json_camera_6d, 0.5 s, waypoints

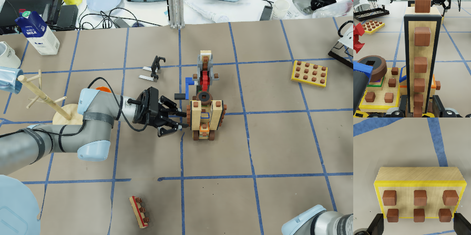R 631 129 742, -43 22 88, -32 87 -37, 87. L 25 9 751, 89 17 42, 2 91 -41, 36. Camera 802, -5 -42 -91
{"right": {"position": [0.631, 0.129, 0.742], "rotation": [0.846, 0.438, 0.304, -0.317, 0.872, -0.374], "gripper": 0.087}, "left": {"position": [0.025, 0.009, 0.751], "rotation": [0.454, -0.379, -0.807, 0.022, 0.910, -0.414], "gripper": 0.036}}

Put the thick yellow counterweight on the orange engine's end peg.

{"right": {"position": [0.630, 0.130, 0.745], "rotation": [0.845, 0.440, 0.305, -0.318, 0.871, -0.375], "gripper": 0.087}, "left": {"position": [0.025, 0.009, 0.751], "rotation": [0.454, -0.379, -0.807, 0.022, 0.910, -0.415], "gripper": 0.036}}
